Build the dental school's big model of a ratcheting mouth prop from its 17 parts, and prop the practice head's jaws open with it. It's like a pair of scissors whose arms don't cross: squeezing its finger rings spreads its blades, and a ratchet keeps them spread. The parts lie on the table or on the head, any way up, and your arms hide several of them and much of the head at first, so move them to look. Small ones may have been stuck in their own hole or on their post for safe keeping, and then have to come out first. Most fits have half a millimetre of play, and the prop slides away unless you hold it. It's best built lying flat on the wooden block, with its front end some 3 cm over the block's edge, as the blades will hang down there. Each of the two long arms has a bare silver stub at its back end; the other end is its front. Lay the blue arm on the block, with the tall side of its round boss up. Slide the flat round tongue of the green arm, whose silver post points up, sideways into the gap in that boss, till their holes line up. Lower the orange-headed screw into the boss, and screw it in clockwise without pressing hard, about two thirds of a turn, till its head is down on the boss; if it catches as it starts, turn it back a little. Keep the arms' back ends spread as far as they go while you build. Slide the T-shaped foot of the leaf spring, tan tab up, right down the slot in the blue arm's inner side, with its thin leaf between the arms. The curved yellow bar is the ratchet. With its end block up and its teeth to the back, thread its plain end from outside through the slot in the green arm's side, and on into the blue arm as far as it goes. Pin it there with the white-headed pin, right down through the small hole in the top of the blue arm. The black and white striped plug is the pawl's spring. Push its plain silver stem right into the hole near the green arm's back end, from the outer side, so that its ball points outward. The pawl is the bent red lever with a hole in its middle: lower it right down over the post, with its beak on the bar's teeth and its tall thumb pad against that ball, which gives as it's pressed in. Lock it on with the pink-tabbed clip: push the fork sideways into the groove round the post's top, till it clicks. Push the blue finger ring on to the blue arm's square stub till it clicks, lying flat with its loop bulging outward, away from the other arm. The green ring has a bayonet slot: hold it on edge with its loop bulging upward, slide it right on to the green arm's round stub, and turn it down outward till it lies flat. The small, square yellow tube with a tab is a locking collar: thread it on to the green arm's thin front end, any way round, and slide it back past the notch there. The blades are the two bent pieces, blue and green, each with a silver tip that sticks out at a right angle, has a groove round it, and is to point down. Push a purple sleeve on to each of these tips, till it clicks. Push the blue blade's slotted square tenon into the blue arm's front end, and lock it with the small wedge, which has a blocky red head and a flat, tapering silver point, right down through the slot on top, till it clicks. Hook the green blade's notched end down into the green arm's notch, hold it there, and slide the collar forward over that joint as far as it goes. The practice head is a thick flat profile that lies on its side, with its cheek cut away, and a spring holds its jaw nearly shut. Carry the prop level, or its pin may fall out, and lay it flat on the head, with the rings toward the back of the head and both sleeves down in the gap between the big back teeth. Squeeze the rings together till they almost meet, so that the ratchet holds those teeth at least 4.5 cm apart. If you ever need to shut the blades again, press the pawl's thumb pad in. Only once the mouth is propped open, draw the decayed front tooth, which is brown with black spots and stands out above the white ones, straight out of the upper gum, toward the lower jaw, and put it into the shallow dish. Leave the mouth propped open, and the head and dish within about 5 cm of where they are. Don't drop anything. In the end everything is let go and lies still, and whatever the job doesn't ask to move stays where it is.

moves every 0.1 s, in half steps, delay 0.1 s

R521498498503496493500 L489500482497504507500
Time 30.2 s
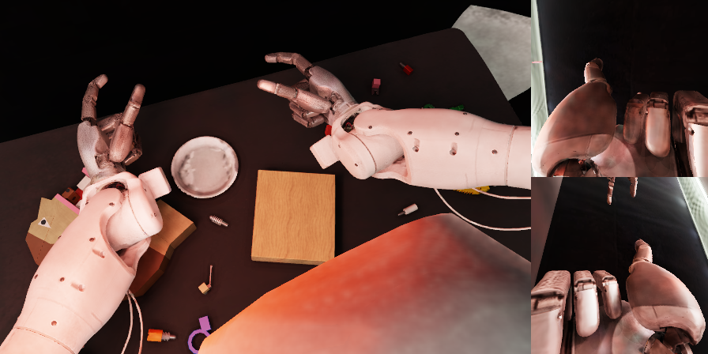C568 R502655359400502509491445417094e609609299 L446649350549482585430550551098e428623223

R538498498507494485500 L479500464493508516500
R564496498512490479500 L460502442486512526500
R579494494514486474500 L454502427483514532500
R600492497518484466500 L439502411480516539500
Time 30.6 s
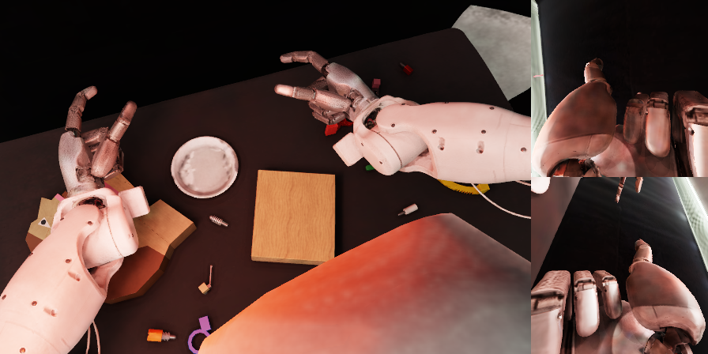C568 R514654358401515503490453412094e616603297 L440649339557498582426542553098e422615214

R610492495519482463500 L435502400477520542500
R616492496520482461500 L431502396476520544500
R617490494520482461500 L433502397478520545500
R617490494520482461500 L433500397478520545500
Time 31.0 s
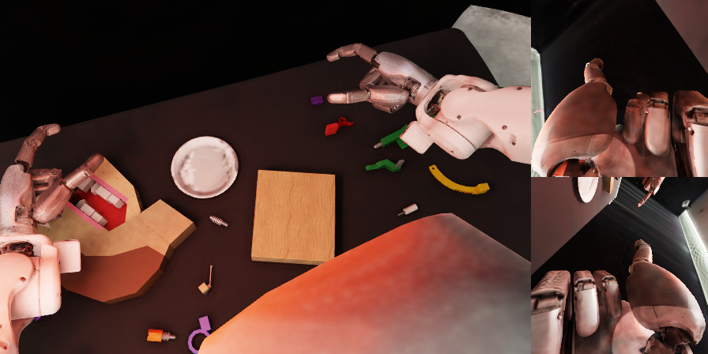C568 R537653356410544493493469405094e631591290 L427650318565532569424526559098e414602196

R617492494521482459500 L433502397476520544500
R617492494521482459500 L433502397478520545500
R617490494520482461500 L433500395478520545500
R615490493519482463500 L435500396476520544500
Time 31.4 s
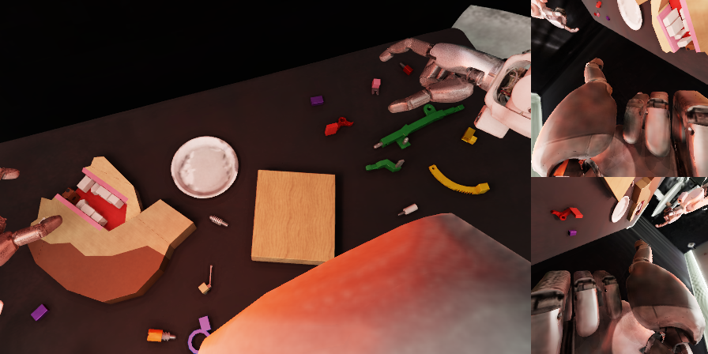C568 R562652354430570490500486401094e641584278 L413651295558564550428512569098e415593179

R613490492519482463500 L434500398478520545500
R602492493518484466500 L443500408480518539500
R588492494516486470500 L451500419482516534500
R568494496513490477500 L462500439487512525500
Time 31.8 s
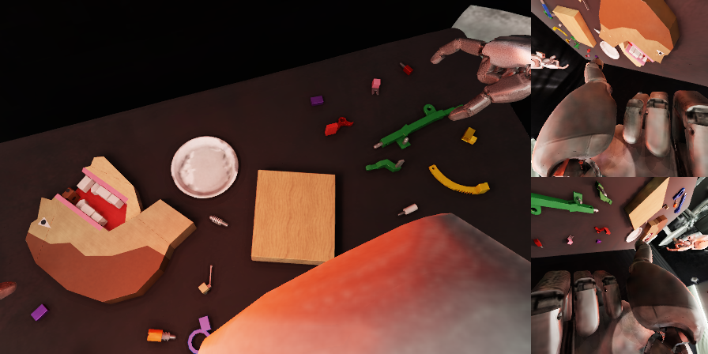C568 R584651352452587492511497401094e648582269 L401651275541586531437502577098e418589168

R552496497509492484500 L471500454489508519500
R525498498504496491500 L487500476495506511500
R506498501 L496500494
hold
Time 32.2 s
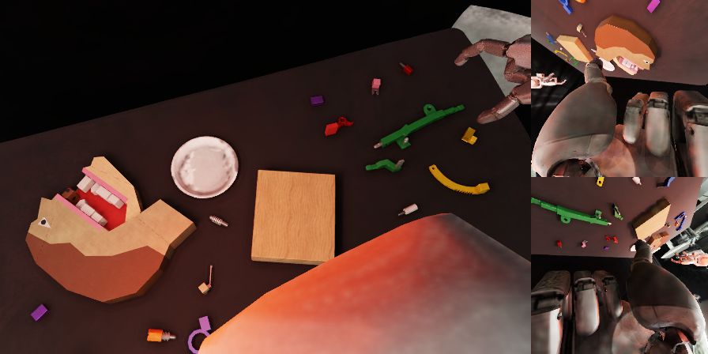C568 R590650351458591494514500401094e649582265 L397651270535590526440500580098e420588164

hold
hold
L511512490499502502500
L522524481499506502500
L530538472498510504500
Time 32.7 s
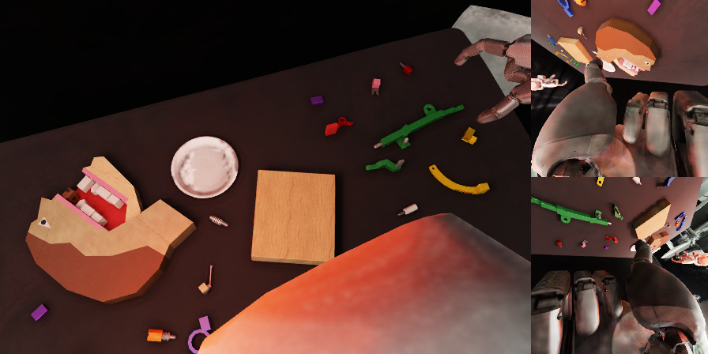C568 R590650351459591494514500401094e649582265 L399653268535590525442500581098e421587163

L540548465498512505500
L548560456497514507460
L555570450496516509460
L559572448497516507460
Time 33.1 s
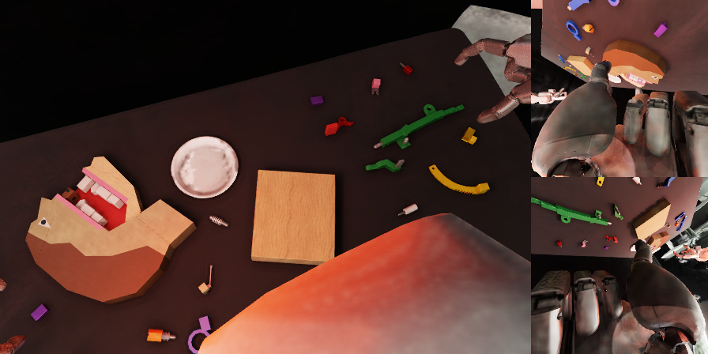C568 R590650351459591494514500401094e649582265 L410666259532593519451499587054e422586160

L560572446497518507478
L559572448496518509492
L558572449496516509500
L551562455497514507500
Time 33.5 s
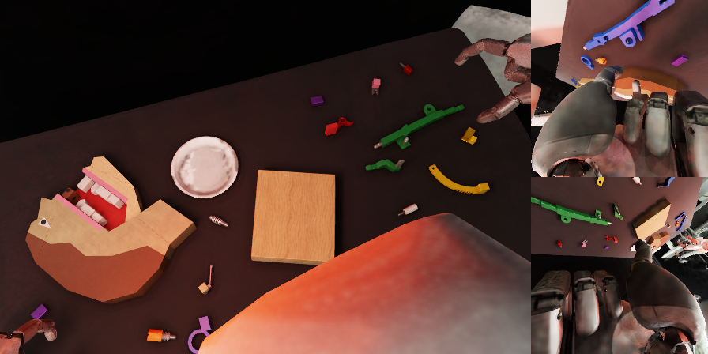C568 R590650351459591494514500401094e649582265 L422681248528595513463498593030e422585160

L546552462498514505500
L536542470498510504500
L526532477499508502500
L514516489
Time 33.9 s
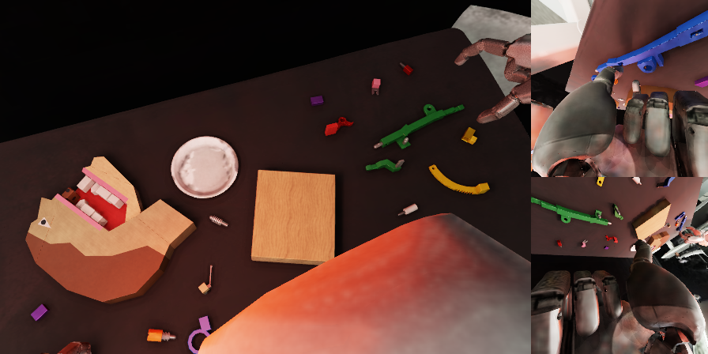C568 R590650351459591494514500401094e649582265 L430691241526596510471498596030e421585162

L503504497
hold
hold
L500512500
L499524502499500502500
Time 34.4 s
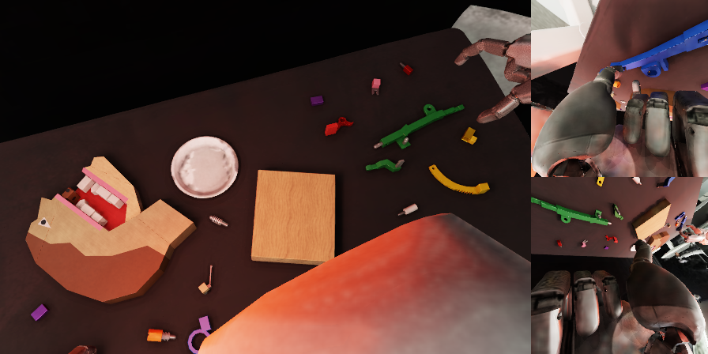C568 R590650351459591494514500401094e649582265 L430692241526596510471498596030e421586163

L500524500
L500520500
L500522500
L502520501
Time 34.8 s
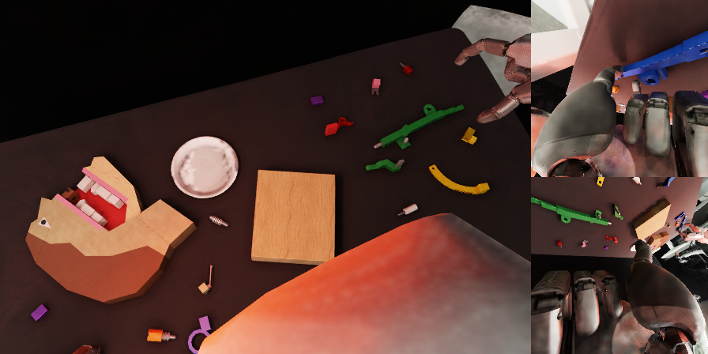C568 R590650351459591494514500401094e649582265 L430697241525596509472498596030e419588166

L502514501
L500510500
L500510500500498500469
L500508500500498500469
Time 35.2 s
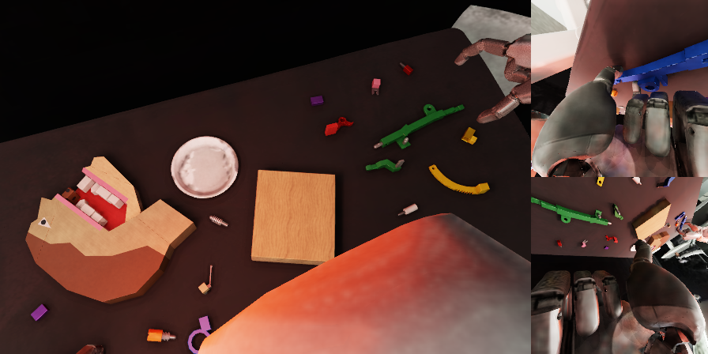C568 R590650351459591494514500401094e649582265 L430699241525596509471498596011e418590168

L500504500500500500492
L501502498498500499492
L501502498498500499492
L499502497
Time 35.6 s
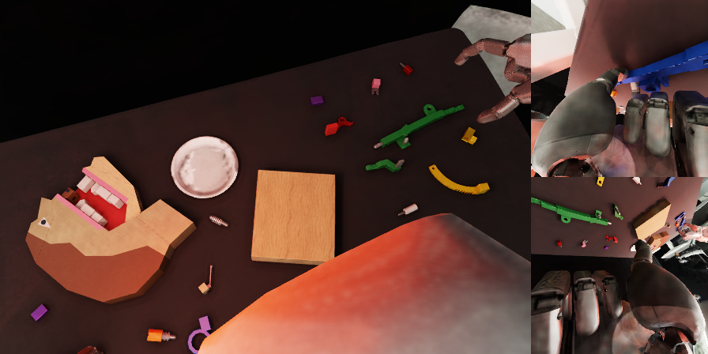C568 R590650351459591494514500401094e649582265 L431699242525596510471498596011e418590168

L499490497
L501480498
L500484500
L498484499
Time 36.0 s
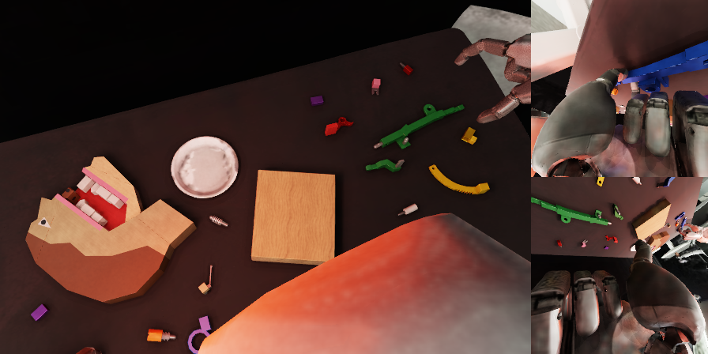C568 R590650351459591494514500401094e649582265 L431697241525596509471498596011e419588166

L498476499
L498472499
L500484500
L500496500
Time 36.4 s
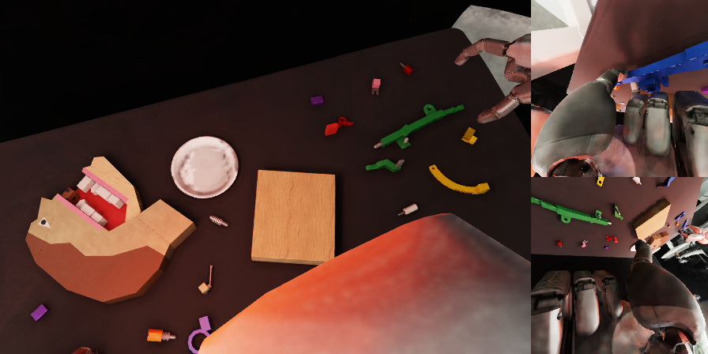C568 R590650351459591494514500401094e649582265 L431693241525596509471498596011e420587164

hold
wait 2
R488498488504490500500 L515492511500506500492
R476498476506480501500 L529484522498510499492
R460496462511468500500 L549474538498516499492
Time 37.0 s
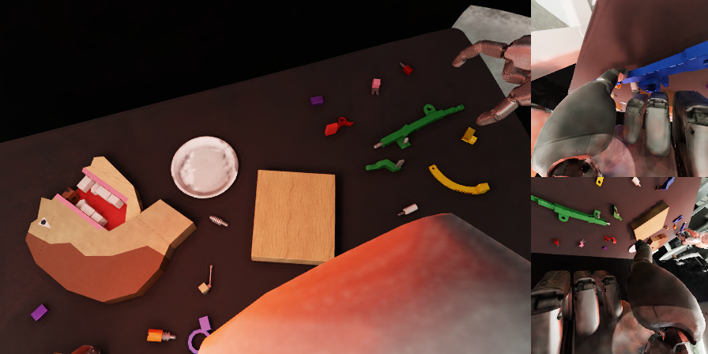C568 R588650349459591494522503402094e649582265 L434691243526596507475499597011e420587164

R449496453515458500500 L564466547498522499492
R442494445517452501460 L577460557497528497492
R436494438518450499460 L586456563497530497492
R434494437518448499460 L590452567497532497492
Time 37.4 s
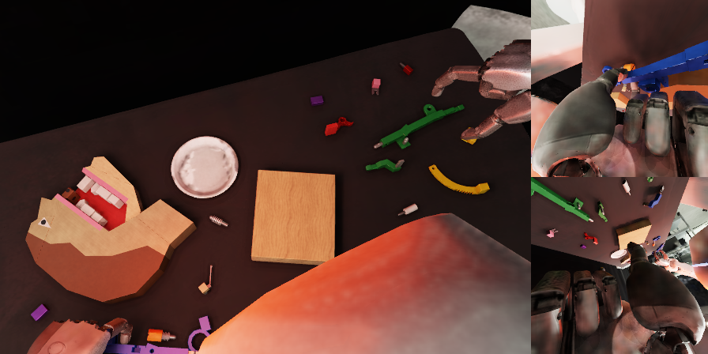C568 R576649337462592491553514417051e649582266 L450683255528596500494502600011e418590170

R434494437519446502476 L590452567497532497492
R432494436519446502489 L593452566497532497492
R434494437518448499500 L593452566497532497492
R434494437520448500500 L593452566497532497492
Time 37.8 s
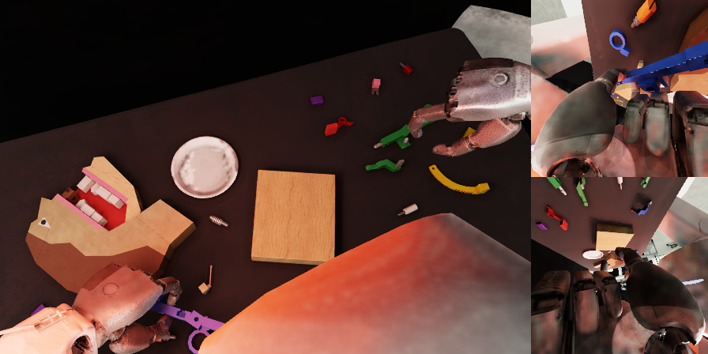C568 R562648324466593490581524447026e647581270 L469672269529595491518504598011e415596185

R432492436520448500500 L591452566497532497492
R432492436518446499500 L591452566497532497492
R434492437517444501500 L594452565497532497492
R430486435522438501500e432416572 L585458559499528497492
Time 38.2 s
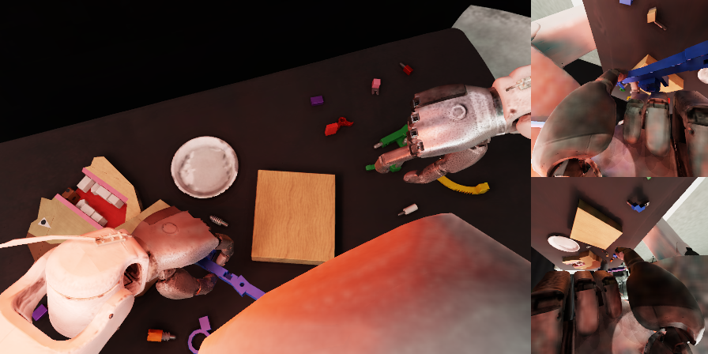C568 R549647311468594490594530482026e640577279 L488663284528594481540506591011e415601207

R432486432525438498500e426426565 L574462551499524497492
R435492435522444499500 L557470539499520497492
R435494435520446500500 L544478529498516499492
R433496434518446499500 L523490513498508499492
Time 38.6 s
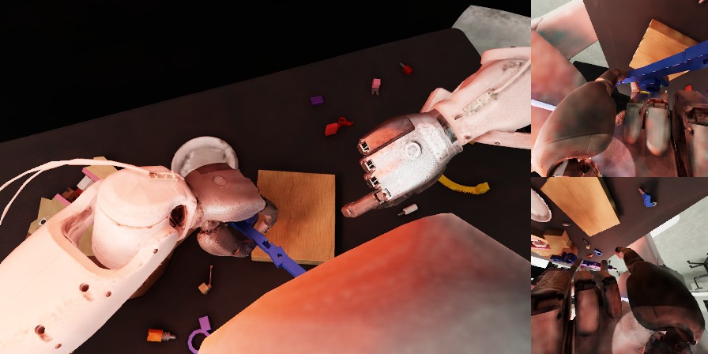C568 R533645296473596494590528534026e622562292 L501656293526594476554507584011e419602223

R433496434518446499500e394446544 L507496503
R440502440518450499500e388444535
R446510445516454499500
R458510457511466500500
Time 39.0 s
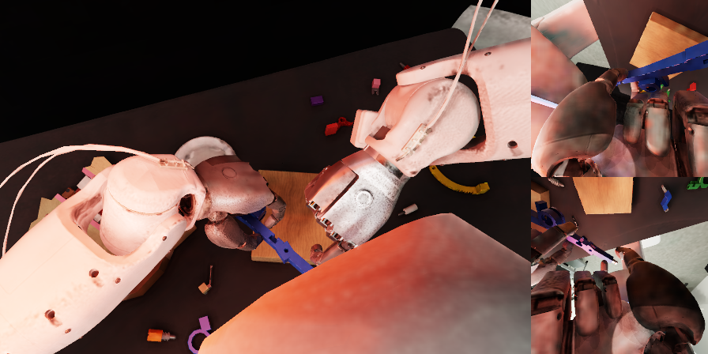C568 R521645286475597496574521564026e605555299 L501656293526594476554507584011e420602226

R468508468509474500500e428472505
R483504484504486500500e452474498
R496502494
hold
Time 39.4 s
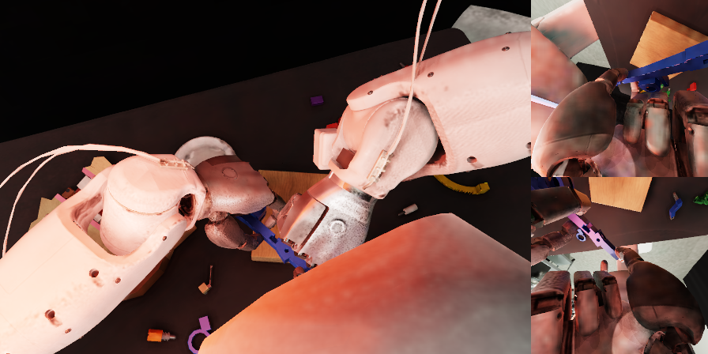C568 R517646282475597497566519572026e595552300 L501656293526594476554506584011e420602226

hold
R498506499
R497510501
R496512500
R496510500503500499500e471484496
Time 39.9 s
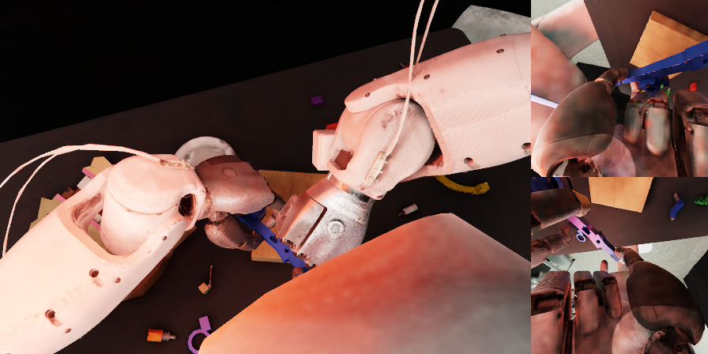C568 R517648282475597497566519572026e593552301 L501656293526594476554506584011e420602226

R496510500e468478494
R498508499
R498508499
R497508501
